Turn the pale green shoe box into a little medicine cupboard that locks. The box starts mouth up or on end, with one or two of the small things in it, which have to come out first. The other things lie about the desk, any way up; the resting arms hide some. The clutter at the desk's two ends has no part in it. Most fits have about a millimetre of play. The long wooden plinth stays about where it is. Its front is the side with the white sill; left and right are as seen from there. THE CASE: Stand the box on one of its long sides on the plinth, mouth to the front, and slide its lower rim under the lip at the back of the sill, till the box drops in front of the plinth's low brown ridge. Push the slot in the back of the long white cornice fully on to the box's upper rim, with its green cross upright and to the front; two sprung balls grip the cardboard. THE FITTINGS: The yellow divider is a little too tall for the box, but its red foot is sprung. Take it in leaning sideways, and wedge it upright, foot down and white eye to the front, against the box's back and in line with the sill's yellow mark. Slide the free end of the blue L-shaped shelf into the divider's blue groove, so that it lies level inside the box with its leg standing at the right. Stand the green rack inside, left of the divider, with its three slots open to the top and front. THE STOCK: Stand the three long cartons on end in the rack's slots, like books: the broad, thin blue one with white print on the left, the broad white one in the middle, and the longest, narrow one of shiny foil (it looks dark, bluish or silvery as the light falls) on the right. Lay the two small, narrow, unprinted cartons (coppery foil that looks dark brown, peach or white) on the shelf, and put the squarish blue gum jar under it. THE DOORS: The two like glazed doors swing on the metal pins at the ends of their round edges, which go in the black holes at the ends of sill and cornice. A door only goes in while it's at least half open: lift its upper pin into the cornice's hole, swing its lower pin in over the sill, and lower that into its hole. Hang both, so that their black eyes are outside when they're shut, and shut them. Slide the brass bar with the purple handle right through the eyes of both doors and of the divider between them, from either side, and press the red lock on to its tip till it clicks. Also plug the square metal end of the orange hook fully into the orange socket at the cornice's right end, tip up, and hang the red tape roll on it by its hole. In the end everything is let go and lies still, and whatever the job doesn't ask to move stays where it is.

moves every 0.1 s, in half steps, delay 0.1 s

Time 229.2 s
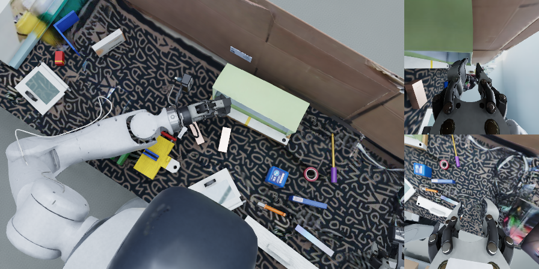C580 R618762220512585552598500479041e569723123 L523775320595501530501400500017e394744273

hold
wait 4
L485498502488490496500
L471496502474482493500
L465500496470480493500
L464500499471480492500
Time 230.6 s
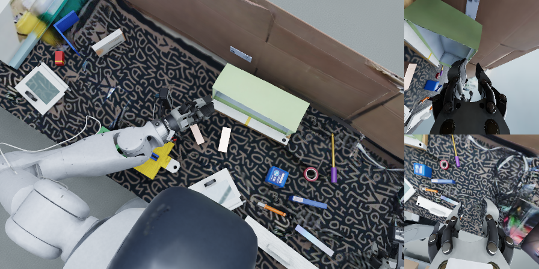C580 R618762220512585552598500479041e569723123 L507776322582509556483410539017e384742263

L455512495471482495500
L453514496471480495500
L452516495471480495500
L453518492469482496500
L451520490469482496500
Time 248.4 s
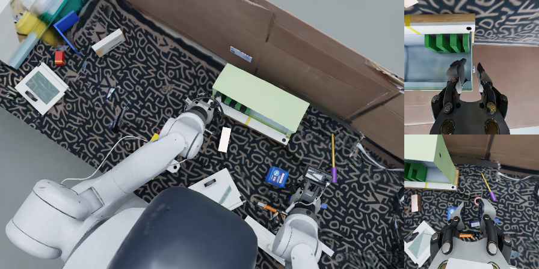C580 R578782270534560572591498459029e570746147 L509791329533571563412499547022e424761246

R466526563510504501500e451558554
R470526566509504499500e446554553
R470530566509504499500
R474524561509504499500
R484516538
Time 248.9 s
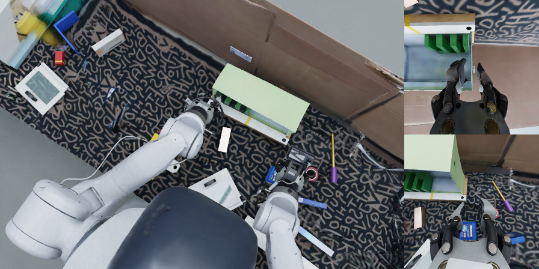C580 R571789285538553575590499455029e560757159 L509791329533571563412499547022e424761246

R490514532503502501500
R492514533504502500500e469518526
R490514530e468516524
R493512523503502501500
R495510519
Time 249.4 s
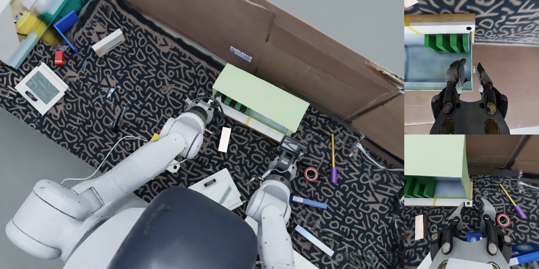C580 R569792292539552576589500454029e554761166 L509791329533571563412499547022e424761246

R494506518
R495504515502502499500
R497504514
R495506515
R497504514503500501500
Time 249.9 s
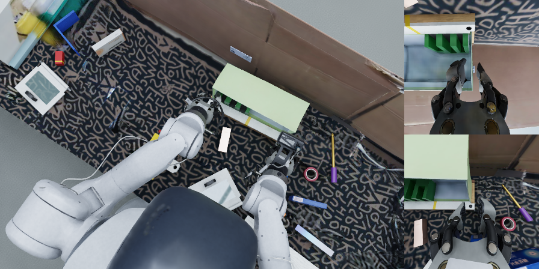C580 R569794296540551576588500453029e552762169 L509791329533571563412499547022e424761246

R497500511e484506505
R498502504
hold
hold
hold
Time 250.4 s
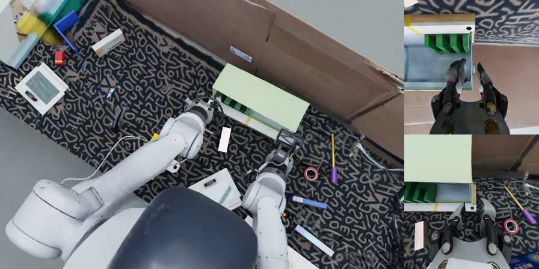C580 R568794297540550577588501453029e550763171 L509791329533571563412499547022e424761247

hold
R508510514 L507512512
R515516524 L513520520
R516512525 L512518519
R512508523 L511516514
R510508520 L508514514
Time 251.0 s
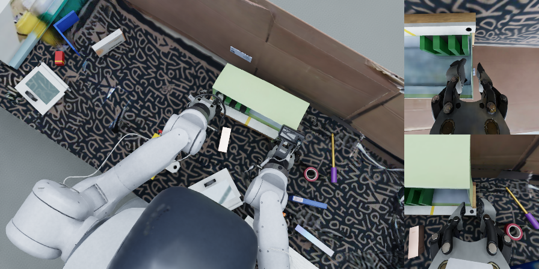C580 R570798301540550577589500453029e550763173 L511794333533571563412499547022e426761248

R509506515 L506512510
R508504514 L505510508
R506502510 L506508506
R506500510 L503508505
R505502511 L504508507
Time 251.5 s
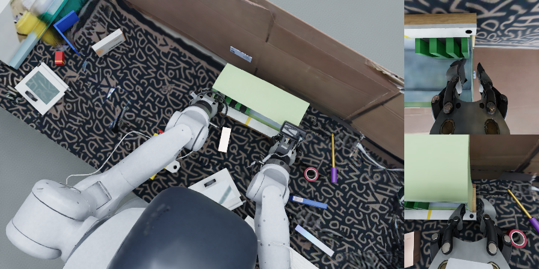C580 R572800304540550577588500453029e550763177 L513797335533571563412499547022e428761250

R506504513 L504510507
R504502510 L503506505
R503498505502500499472 L501504502499500498478
R502496503502500499472 L500500500499500498478
R501498502500500500485 L499500498500500500490
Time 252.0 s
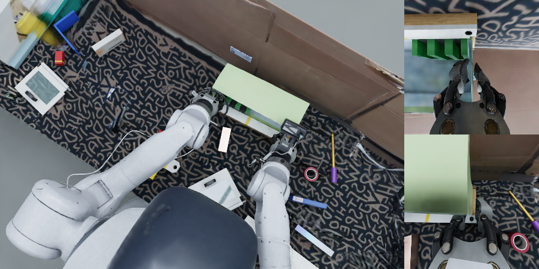C580 R573801305541550577588500453002e549763178 L513798337533571563412500547002e428761250

hold
hold
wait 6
R499498498 L502502496
R498500497 L501502494
R498500497 L500502493
